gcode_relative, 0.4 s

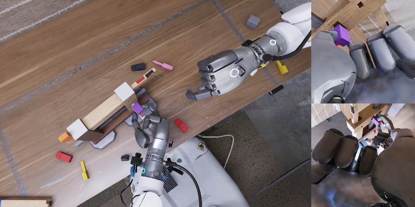R 458 -174 230, 23 48 -85, -14 -85 -52, 32, tips -23 -143 236, -19 -179 235, -4 -138 138, 19 -142 130, 32 -145 124. L 512 -13 121, 98 16 -13, 17 -98 7, 22, tips -46 151 227, -45 181 229, -18 138 131, 4 142 127, 22 145 123. Camera 386 2 768, 18 -11 -98, -54 -84 0

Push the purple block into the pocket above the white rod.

T1 G91 G1 X0.0 Y0.0 Z0.0 A0.0 B0.0 C0.0 S34.8
T2 G91 G1 X0.2 Y1.0 Z0.3 A0.0 B1.3 C-2.1 S0.0
